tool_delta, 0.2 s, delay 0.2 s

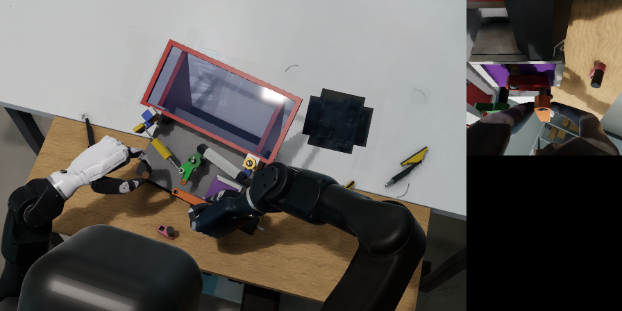R -54 1196 436, -48 64 60, -44 42 -80, 13, tips 1 93 167, 1 131 179, -12 97 120, -32 101 120, -51 103 119. L -161 1134 476, 76 65 -9, 45 -41 79, 12, tips -13 113 154, -13 153 160, 5 116 106, 20 117 104, 41 119 105. Camera 1315, 0 91 41, 100 0 0

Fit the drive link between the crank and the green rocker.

R501500503500499500487t500500500 L500500500500500500488t500500500m500500500
